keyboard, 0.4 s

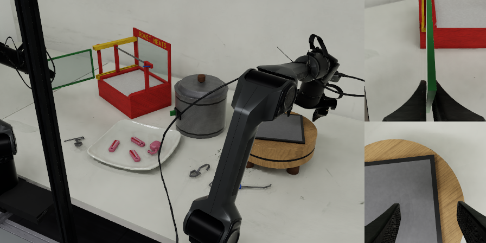R 330 559 1019, 4 87 49, 97 9 -24, 62. L -444 569 1318, 64 59 49, 60 0 -80, 5. Camera 711, 0 50 87, 100 0 0

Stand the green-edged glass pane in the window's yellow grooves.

R> d1 f14 w3 q1 x1 L> d1 s1 x5
